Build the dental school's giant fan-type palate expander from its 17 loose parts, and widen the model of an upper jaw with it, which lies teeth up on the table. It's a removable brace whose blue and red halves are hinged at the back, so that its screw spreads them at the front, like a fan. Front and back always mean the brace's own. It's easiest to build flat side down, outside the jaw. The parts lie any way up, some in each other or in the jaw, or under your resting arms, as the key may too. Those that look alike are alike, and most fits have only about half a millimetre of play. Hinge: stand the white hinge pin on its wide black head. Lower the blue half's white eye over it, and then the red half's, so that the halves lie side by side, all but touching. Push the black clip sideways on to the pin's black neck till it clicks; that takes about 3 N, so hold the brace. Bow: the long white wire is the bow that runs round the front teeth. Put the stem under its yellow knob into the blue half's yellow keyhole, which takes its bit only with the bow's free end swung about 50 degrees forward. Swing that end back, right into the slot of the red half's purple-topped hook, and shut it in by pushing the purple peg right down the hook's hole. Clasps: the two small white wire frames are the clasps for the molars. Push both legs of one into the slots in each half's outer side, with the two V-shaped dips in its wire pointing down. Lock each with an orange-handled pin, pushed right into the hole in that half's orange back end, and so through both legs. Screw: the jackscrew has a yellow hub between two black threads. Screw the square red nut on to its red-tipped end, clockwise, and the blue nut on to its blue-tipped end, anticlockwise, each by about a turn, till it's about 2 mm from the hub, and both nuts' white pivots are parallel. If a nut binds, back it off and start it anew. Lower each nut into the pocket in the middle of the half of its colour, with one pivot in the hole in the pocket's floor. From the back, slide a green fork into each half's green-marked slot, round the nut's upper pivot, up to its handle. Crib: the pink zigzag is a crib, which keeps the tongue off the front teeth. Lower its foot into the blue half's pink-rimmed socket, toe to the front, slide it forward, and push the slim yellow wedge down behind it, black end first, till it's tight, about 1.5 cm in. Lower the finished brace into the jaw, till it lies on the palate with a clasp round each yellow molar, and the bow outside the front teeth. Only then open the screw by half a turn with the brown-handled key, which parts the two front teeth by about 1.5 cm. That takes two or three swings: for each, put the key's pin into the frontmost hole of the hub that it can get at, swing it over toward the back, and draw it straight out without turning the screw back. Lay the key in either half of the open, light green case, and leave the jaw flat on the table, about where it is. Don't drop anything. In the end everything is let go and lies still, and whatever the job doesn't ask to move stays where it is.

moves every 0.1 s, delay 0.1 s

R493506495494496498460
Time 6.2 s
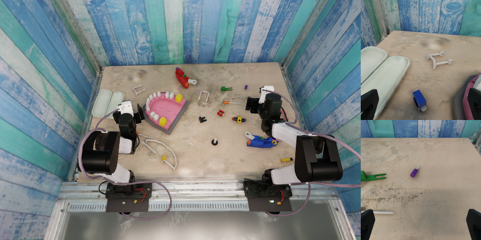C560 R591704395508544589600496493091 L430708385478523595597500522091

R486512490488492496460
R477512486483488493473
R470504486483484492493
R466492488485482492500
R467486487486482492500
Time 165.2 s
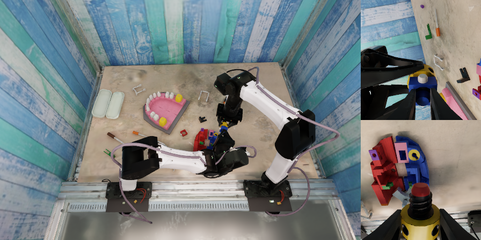C560 R543699351490598485597506476036 L542696344522531592478594474015

R501500497 L499502501
R501500497 L499502501
R501500497 L499502501
R501500497 L499502501
R501500497 L499502501
R501500497 L499502501
R501500497
R501500498
R501500498 L499501501500499500534
R501500498 L499501501500499500534
R500500498 L499501501500499500521
R498502511505501501490 L502499498
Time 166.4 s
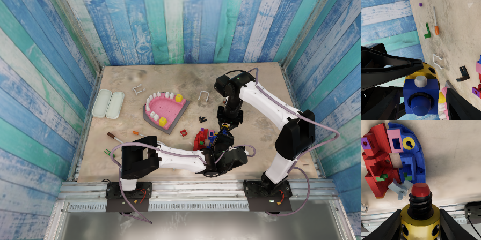C560 R544698346492597477597503476036 L541697345521532592476593473048

R498502518507501501490 L503498496
R498502518507501501490 L503499496
R498502517507501501490 L503499496
R498502516507501501490 L503499497
R497502515507500501490 L502498498
R497502514506500501490 L502498498
R499503515505500500490 L502499498
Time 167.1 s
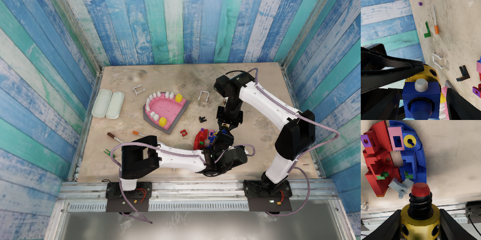C560 R543699348490597480597505476036 L541697345521532592476593473048

R500503514503500500490 L502498499
R501503512 L501498500
R501503512
R501504513
R500505513
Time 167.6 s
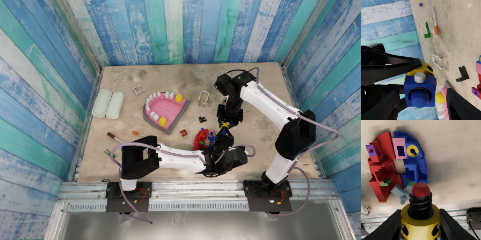C560 R544699350490598483597506477036 L541696345521532592477593473048

R500507513
R499508512
R499508510
R498507509
R498506507
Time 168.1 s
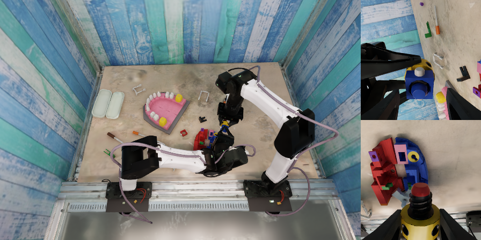C560 R544699352489598484597507477036 L541696345521532593478594473048

R498506507
R498506506
R498506506
R499506505
R500503503
hold
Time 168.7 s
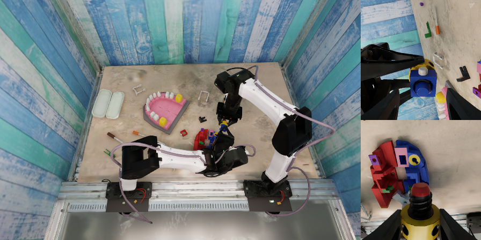C560 R544701354490598482597505477036 L541696345521532593477594473048

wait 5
R501500499
R500499495
R499498493
R499498492
R499497490
R499496487
R499496486
R499495485
R499494484
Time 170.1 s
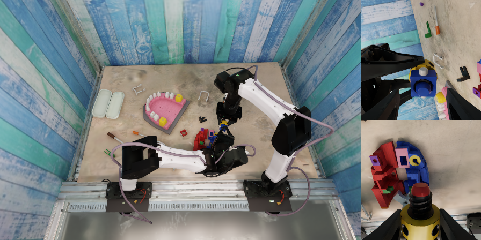C560 R543701354491598482597505477036 L541696345521532593477594473048

R500494485
R501494486
R502494487 L500500500500500501492
R502494488 L500500500500500501492
R502494488 L500501500500500500484
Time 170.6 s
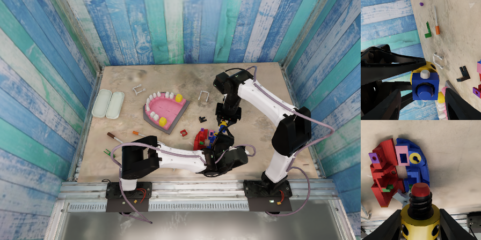C560 R543700352491598482597505477036 L541696345521532593477594473041

R501494490 L500501500500500500484
R500496494 L500501500500500500484
R500500496 L500501500501500500484
R500501497 L499502500500500500484
R500501497 L499502500500500500492
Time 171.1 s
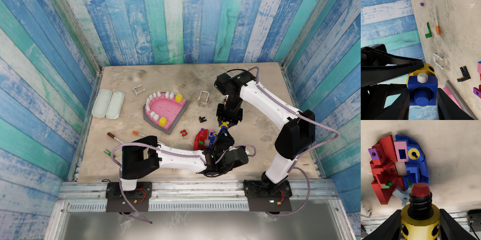C560 R543699351490598484597506476036 L541696345521531593477594473027

R500501497 L499501501500500500492
R500501497 L499501501500500500492
R500500498
R500500498
hold
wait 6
